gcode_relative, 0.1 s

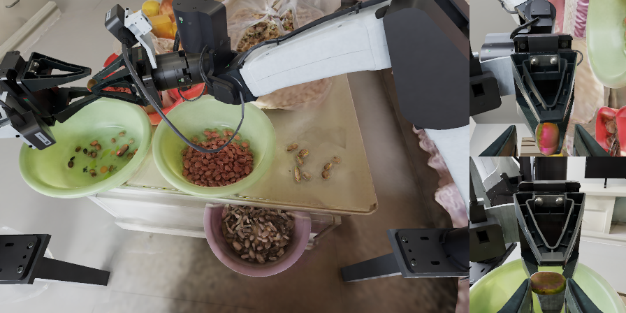R 236 189 178, -24 97 -3, 97 24 -3, 24. L 233 210 181, 22 -98 -1, -3 1 -100, 40. Camera -68 -20 437, 53 -2 -85, -2 -100 1

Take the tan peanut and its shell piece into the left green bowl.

T1 G91 G1 X0.0 Y0.0 Z0.0 A0.0 B0.0 C0.0 S21.9
T2 G91 G1 X0.0 Y0.0 Z0.0 A0.0 B0.0 C0.0 S40.7
